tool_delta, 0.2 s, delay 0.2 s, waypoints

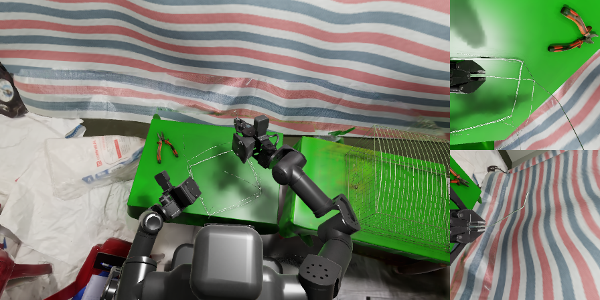R 56 1039 619, -49 27 83, 87 22 44, 1. L -138 1259 427, 30 68 67, 78 -58 24, 4. Camera 1340, 1 90 43, 100 -1 0

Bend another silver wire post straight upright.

R510515504500498508499 L500500500501499500496
